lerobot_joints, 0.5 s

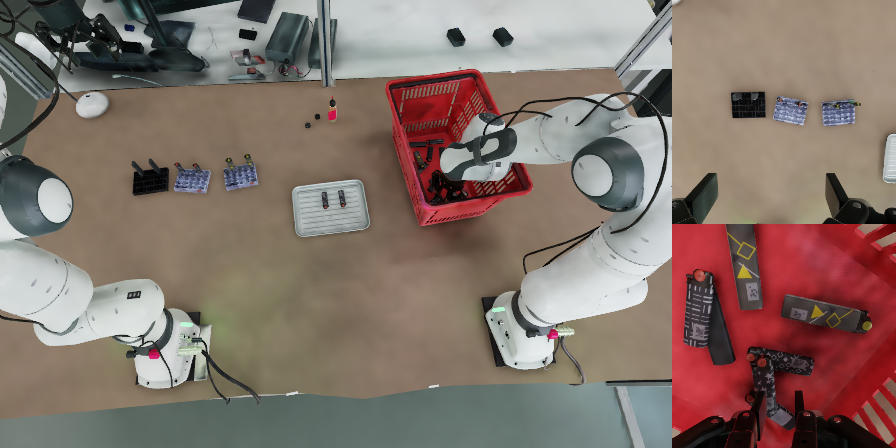R joints 3 13 15 -145 18 150 51, 394 -356 48, -17 16 -97, -74 -67 2, 28. L joints 10 4 -10 -78 1 81 -4, 556 552 531, -1 -1 -100, 10 -99 1, 88. Camera -175 15 1166, 41 -1 -91, -5 -100 -1
{"right_j1.pos": 2.8, "right_j2.pos": 12.8, "right_j3.pos": 15.3, "right_j4.pos": -144.8, "right_j5.pos": 18.3, "right_j6.pos": 149.7, "right_j7.pos": 50.8, "right_grip.pos": 32, "left_j1.pos": 10.1, "left_j2.pos": 3.7, "left_j3.pos": -9.9, "left_j4.pos": -77.8, "left_j5.pos": 0.7, "left_j6.pos": 80.9, "left_j7.pos": -4.3, "left_grip.pos": 100}

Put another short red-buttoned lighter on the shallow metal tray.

{"right_j1.pos": 2.9, "right_j2.pos": 15.5, "right_j3.pos": 15.4, "right_j4.pos": -141.9, "right_j5.pos": 20.5, "right_j6.pos": 149.5, "right_j7.pos": 49.2, "right_grip.pos": 32, "left_j1.pos": 10.1, "left_j2.pos": 3.7, "left_j3.pos": -9.9, "left_j4.pos": -77.8, "left_j5.pos": 0.7, "left_j6.pos": 80.9, "left_j7.pos": -4.3, "left_grip.pos": 100}
